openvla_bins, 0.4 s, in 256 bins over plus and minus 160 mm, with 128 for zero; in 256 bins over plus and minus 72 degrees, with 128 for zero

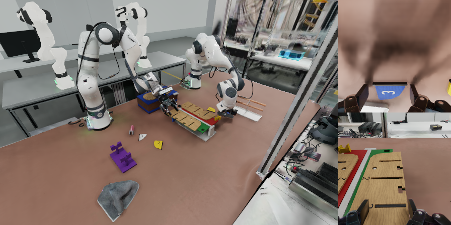R 35 -1 1148, 58 79 -20, -72 40 -57, 66. L 487 11 1311, 26 41 87, -88 -28 39, 67. Camera 775, 0 -82 -58

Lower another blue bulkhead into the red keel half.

128 127 128 128 128 128 199 128 128 128 128 128 128 130
